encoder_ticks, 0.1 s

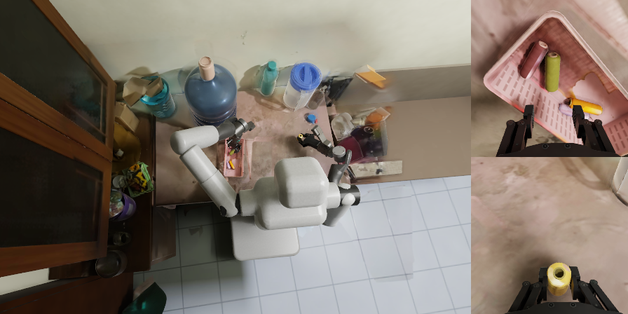R joints -15 6 20 -115 -21 29 67, 395 -207 77, 65 53 -55, 64 -77 0, 23. L joints -117 32 139 -107 -122 57 15, 348 192 93, -3 11 -99, -78 -63 -5, 43. Camera -104 215 1419, 29 -3 -96, -8 -100 0
1879,2112,2280,738,1815,2373,2805,23,722,2416,3627,827,664,2695,2221,43

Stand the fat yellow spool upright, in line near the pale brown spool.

1879,2112,2280,738,1815,2373,2805,13,722,2406,3633,835,661,2704,2221,44
